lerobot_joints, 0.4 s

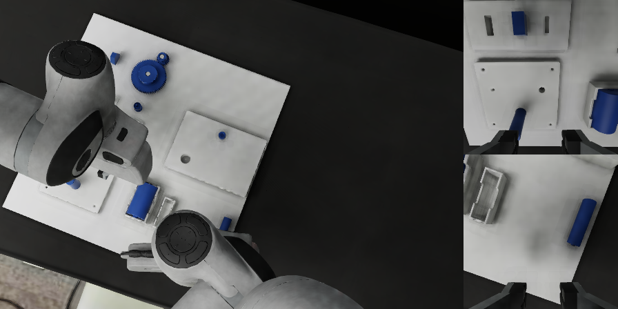R joints 4 19 31 -151 -30 163 93, 304 15 52, -5 -1 -100, 26 -97 0, 27. L joints 1 13 -5 -142 4 137 42, 403 221 90, -31 5 -95, -10 -100 -2, 35. Camera 268 -56 1109, 21 6 -98, 28 -96 0
{"right_j1.pos": 3.6, "right_j2.pos": 19.2, "right_j3.pos": 30.6, "right_j4.pos": -150.9, "right_j5.pos": -30.4, "right_j6.pos": 162.6, "right_j7.pos": 92.5, "right_grip.pos": 35, "left_j1.pos": 0.8, "left_j2.pos": 13.1, "left_j3.pos": -5.3, "left_j4.pos": -142.4, "left_j5.pos": 4.2, "left_j6.pos": 136.7, "left_j7.pos": 42.2, "left_grip.pos": 45}

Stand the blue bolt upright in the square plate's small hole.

{"right_j1.pos": 3.6, "right_j2.pos": 19.2, "right_j3.pos": 30.6, "right_j4.pos": -150.9, "right_j5.pos": -30.4, "right_j6.pos": 162.6, "right_j7.pos": 92.5, "right_grip.pos": 36, "left_j1.pos": -6.7, "left_j2.pos": 24.8, "left_j3.pos": -9.8, "left_j4.pos": -123.8, "left_j5.pos": 1.5, "left_j6.pos": 131.9, "left_j7.pos": 32.7, "left_grip.pos": 38}
